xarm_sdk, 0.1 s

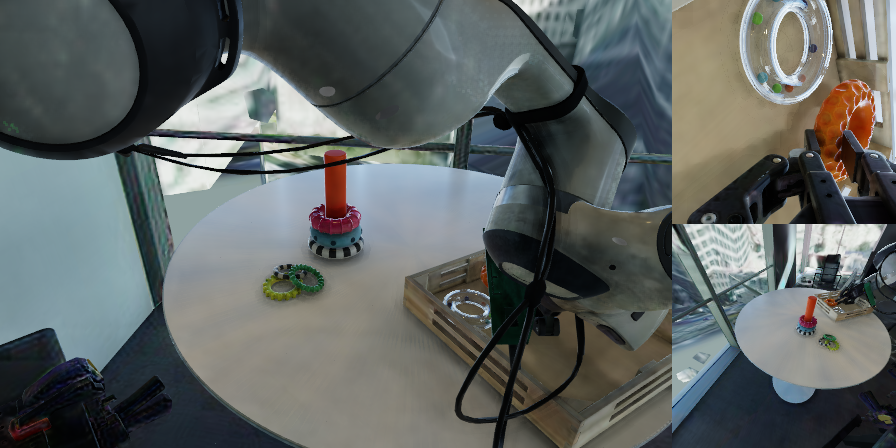R 759 -180 48, 46 59 -67, 43 51 74, 23. Camera 203 -438 458, 55 69 -48, 78 -63 0
arm.set_servo_cartesian([759.0, -180.2, 48.1, 132.0, -0.9, 141.3])
arm.set_gripper_position(222)

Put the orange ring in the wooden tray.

arm.set_servo_cartesian([766.9, -182.0, 46.0, 131.2, -0.4, 140.7])
arm.set_gripper_position(3)
